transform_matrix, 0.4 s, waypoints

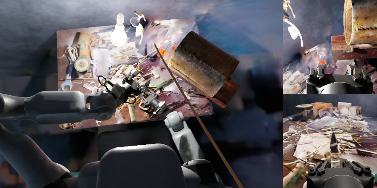R 448 -72 16, 69 52 -51, 60 -80 0, 25. L 429 -91 345, 56 -60 -58, -73 -69 0, 59. Camera 105 -43 1339, 24 -2 -97, -10 -100 0
right matrix: 0.405 0.604 0.687 0.448 0.309 -0.797 0.518 -0.072 0.861 0.002 -0.509 0.016; gripper: 0.025
left matrix: 0.398 -0.727 0.559 0.429 -0.418 -0.686 -0.595 -0.091 0.817 0.004 -0.577 0.345; gripper: 0.059

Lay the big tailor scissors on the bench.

right matrix: 0.404 0.604 0.687 0.448 0.311 -0.797 0.518 -0.072 0.860 0.004 -0.510 0.016; gripper: 0.040
left matrix: 0.399 -0.727 0.559 0.429 -0.418 -0.686 -0.595 -0.091 0.816 0.004 -0.577 0.345; gripper: 0.060
